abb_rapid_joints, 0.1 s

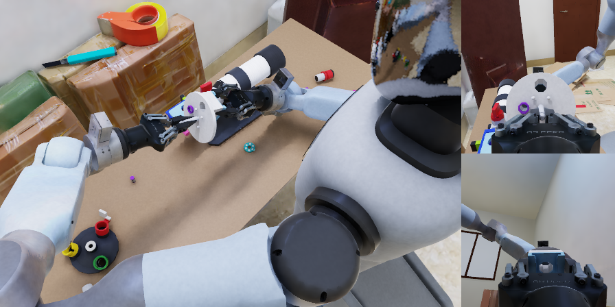R joints -54 63 5 85 55 29 -69, 392 -1 735, 14 85 51, 98 -20 6, 56. L joints 142 34 -85 -91 -73 -26 58, 406 53 713, -17 -94 -31, -97 21 -8, 10. Camera -15 357 1415, 36 -37 -86, -72 -70 0
T_ROB_R: MoveAbsJ [-54.1,62.8,4.6,85.2,55.3,28.9,-68.7], vmax, fine, tool0;
T_ROB_R: g_MoveTo 56.3;
T_ROB_L: MoveAbsJ [142.1,34.4,-84.8,-90.8,-73.0,-26.0,58.0], vmax, fine, tool0;
T_ROB_L: g_MoveTo 9.7;

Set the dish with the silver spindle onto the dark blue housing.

T_ROB_R: g_MoveTo 15.4;
T_ROB_L: MoveAbsJ [142.1,34.5,-84.8,-90.7,-73.1,-25.9,58.1], vmax, fine, tool0;
T_ROB_L: g_MoveTo 0.0;
